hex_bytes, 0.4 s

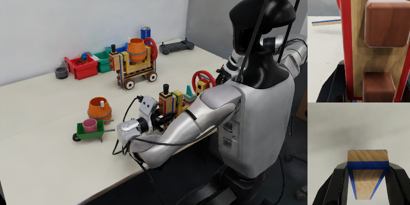R 288 564 966, -24 92 30, -91 -10 -41, 31. L 54 521 702, 80 -1 61, 61 1 -80, 31. Camera 625, 0 57 82, 100 0 0

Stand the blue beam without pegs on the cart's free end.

8999BC58E6F1BB4CBBFFF800800800800800800FFF
